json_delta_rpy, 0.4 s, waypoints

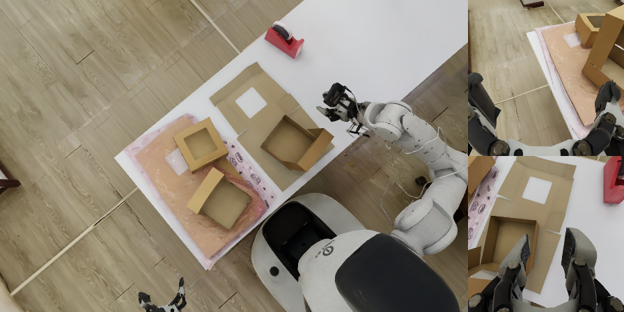R 445 -335 278, 74 26 -63, 30 -95 -4, 40. L 360 448 303, 89 -37 -27, -38 -92 1, 120. Camera 422 77 1420, 8 -6 -100, -67 -74 0

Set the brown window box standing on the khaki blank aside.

{"right": {"position": {"x": 33.2, "y": 150.6, "z": -61.5}, "rotation": {"roll": -9.4, "pitch": 24.9, "yaw": -5.0}}}
